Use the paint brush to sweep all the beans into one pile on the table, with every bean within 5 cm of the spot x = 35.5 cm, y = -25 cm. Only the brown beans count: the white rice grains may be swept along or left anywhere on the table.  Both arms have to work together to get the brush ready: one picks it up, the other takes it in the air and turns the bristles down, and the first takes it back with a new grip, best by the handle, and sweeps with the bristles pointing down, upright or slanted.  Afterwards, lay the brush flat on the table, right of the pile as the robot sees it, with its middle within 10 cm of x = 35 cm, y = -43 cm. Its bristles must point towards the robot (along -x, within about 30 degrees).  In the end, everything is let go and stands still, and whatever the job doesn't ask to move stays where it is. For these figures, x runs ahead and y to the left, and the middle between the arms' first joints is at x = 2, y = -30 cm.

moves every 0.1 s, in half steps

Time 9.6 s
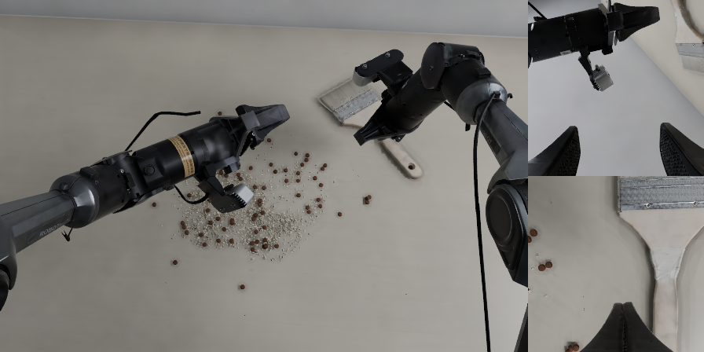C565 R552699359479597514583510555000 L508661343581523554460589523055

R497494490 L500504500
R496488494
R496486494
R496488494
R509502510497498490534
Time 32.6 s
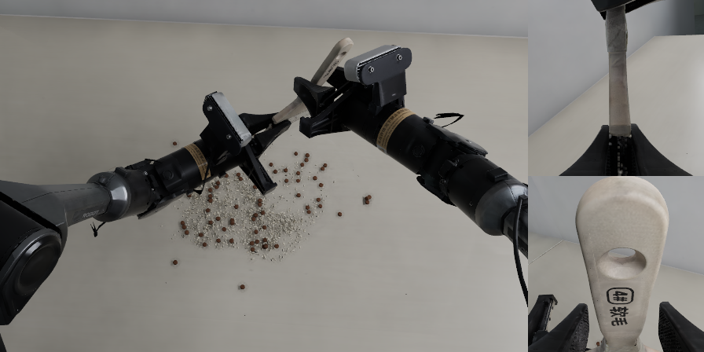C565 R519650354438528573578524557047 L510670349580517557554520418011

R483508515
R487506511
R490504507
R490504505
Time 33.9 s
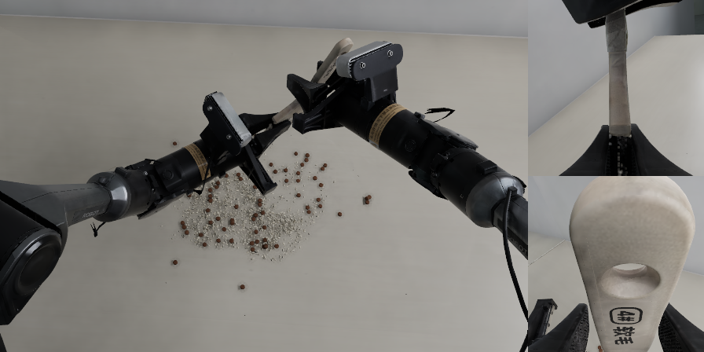C565 R517651356437528573578525558047 L510670349580517557554520418011

R500502500500500502460
R500502500500500502460
R500502500500500500467
R500502498500498500481
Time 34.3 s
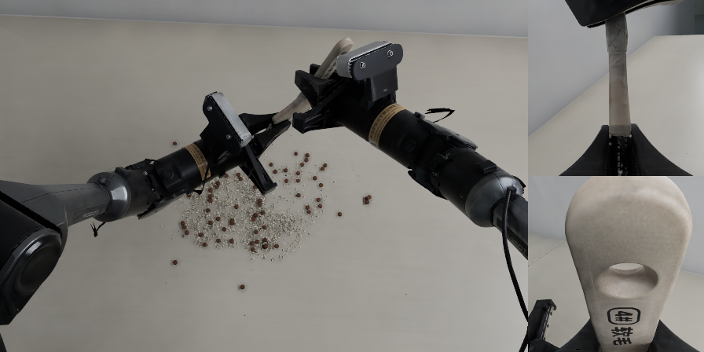C565 R517651356437528573578525557019 L510670349580517557554520418011

R500502498500498500482
R500500498500500502482
hold
hold
hold
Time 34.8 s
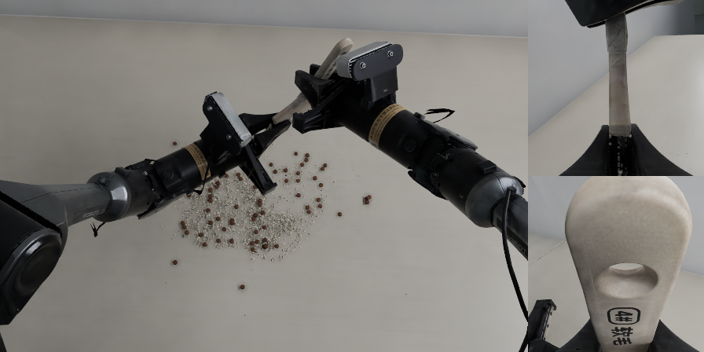C565 R517651356437528573578525557019 L510670349580517557554520418011

hold
L500500500500500500539
L500500500500500500539
L500500500498500500530
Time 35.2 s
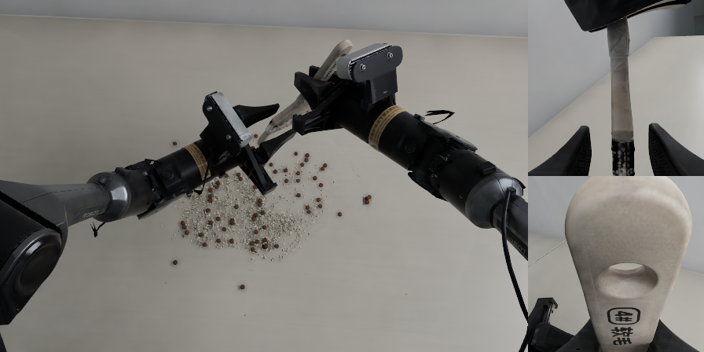C565 R517651356437527573578525558019 L510670349580517557554520418040

L500502500498500502510
hold
hold
hold
L475498483500500502510
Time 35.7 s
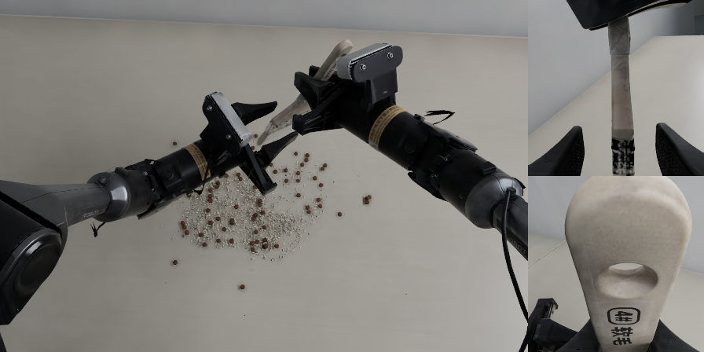C565 R517651356437527573578526558019 L510670349580518557554520418052

L452492467500500502510
L428486468502494504540
L417480477504490504540
L419476485506488506525
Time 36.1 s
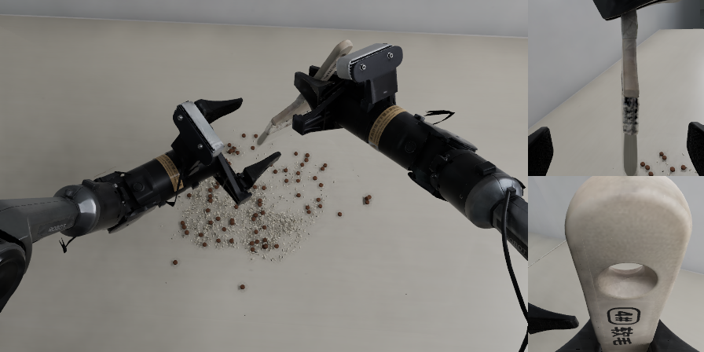C565 R517651356437527573578526558019 L499668344577520560557520420095

R506500494502498496490 L422476506509482510506
R509502487504496494490 L423478524509478514500
R511502483506494494490 L430486532507476516500
R517502477508492492490 L424490540505472516500
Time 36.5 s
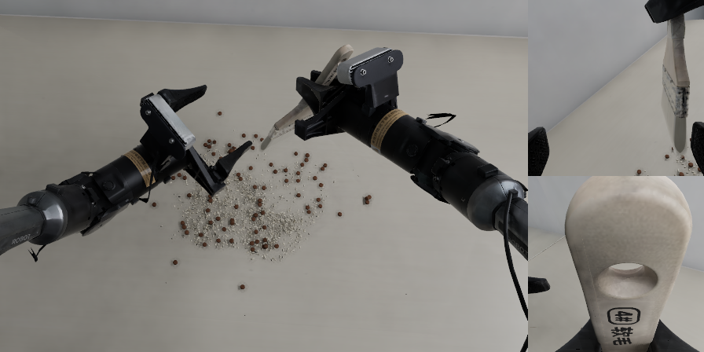C565 R518653355437529572577523559019 L488664348569521569564527428098

R520498471511490489490 L420490545503468516500
R518496471512490491490 L428490542503470514500
R518502469509490489490 L424488538501468514500
R520508469509490489490 L418482539501468516500
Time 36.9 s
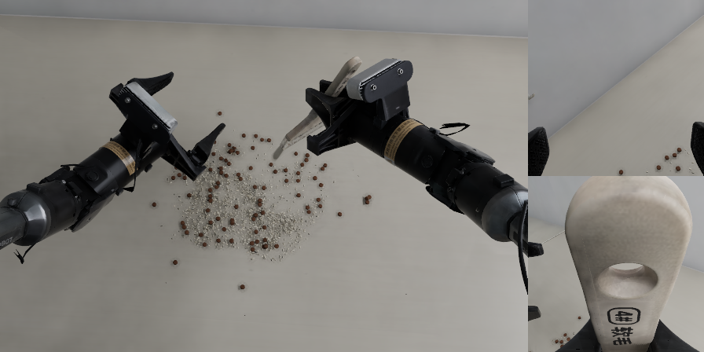C565 R520653351435529570576518563019 L478663353557525578571532438098

R520510471509490489490 L422480537501470514500
R522516471509490489490 L418478533499470514500
R524518469507488488490 L416478529497468512500
R522518469507490490490 L419478525497470512500
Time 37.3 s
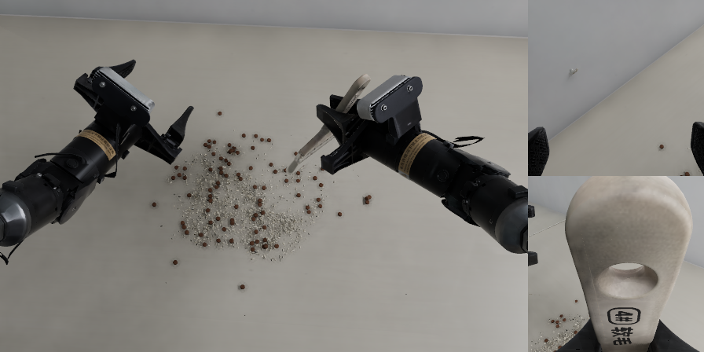C565 R525657347433530568573511567019 L464661358539531587579538451098

R522520469505490490490 L415478517495470510500
R522522469505490490490 L410478511493470510500
R522520473505490490490 L414480509493472510500
R524520471506490492490 L414480501488472509500
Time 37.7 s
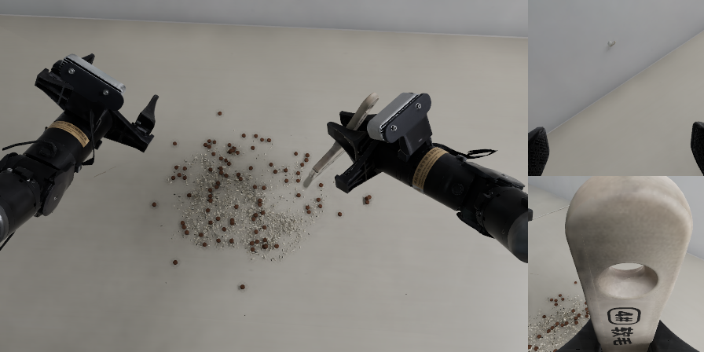C565 R528661343432533565570506571019 L451658359523538590583540462098

R526520470506490492490 L411480493486472507500
R524520471506490492490 L417480489484474505500
R524520471504492492490 L419482479482474503500
R524522469504492494490 L420482469480474501500
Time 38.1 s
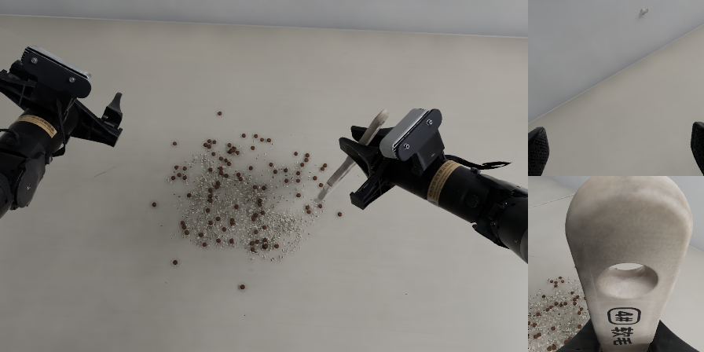C565 R532665339431534563568502573019 L439656357510545589587540470098

R524520471504492494490 L426482466482476501500
R524522473504492496490 L429482458480476499500
R526522472502494496490 L431482452478476497500
R525524475500494496490 L437484450480478495500
